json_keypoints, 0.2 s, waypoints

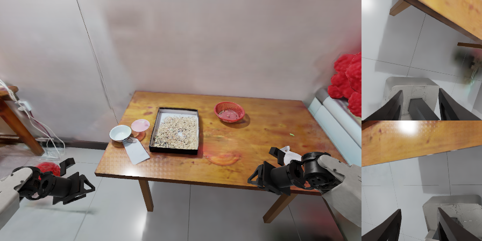R 464 -202 161, 29 41 -86, -22 -85 -48, 41. L 465 392 98, 29 -41 -87, 22 -85 47, 40. Base. Camera 155 60 729, 74 -1 -67, -1 -100 1
{"right": {"points": [429.1, -251.2, 264.7, 471.3, -176.2, 175.6, 457.6, -227.9, 146.5]}, "left": {"points": [430.6, 441.3, 202.4, 471.6, 366.6, 112.7, 458.5, 417.8, 84.2]}, "base": [0.0, 0.0, 0.000]}

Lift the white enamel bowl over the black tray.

{"right": {"points": [429.2, -251.3, 264.8, 471.3, -176.5, 175.7, 457.8, -227.7, 146.8]}, "left": {"points": [430.7, 441.3, 202.5, 471.5, 366.7, 112.7, 458.6, 417.7, 84.3]}, "base": [9.4, 2.3, 0.000]}
